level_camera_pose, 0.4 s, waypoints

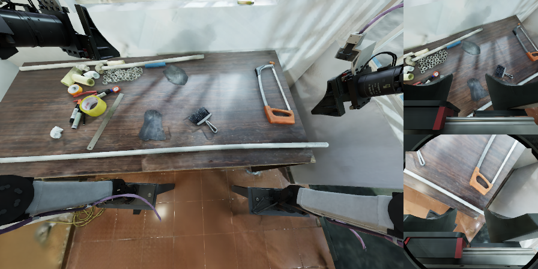R 380 340 222, -29 86 41, 85 4 53, 72. L -299 259 371, 39 52 76, 91 -11 -39, 87. Camera 571, -1 94 34, 100 1 0
R595585306471586541585504553072 L425565343539552576591489461087

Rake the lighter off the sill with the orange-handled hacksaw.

R597600311449582528552503586064 L432565362565521573576488436087
